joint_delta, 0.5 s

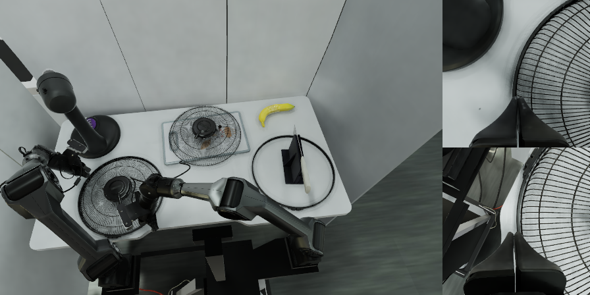R joints 69 142 -116 22 55 -61, 138 232 48, -19 37 -91, 88 48 1, 0. L joints 33 116 -73 -24 48 85, 365 462 55, 24 -19 -95, -60 -80 1, 0. Camera -145 -38 940, 53 -3 -85, -10 -99 -2

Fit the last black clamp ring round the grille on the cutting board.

R394242860483418580525 L501474480513529478500
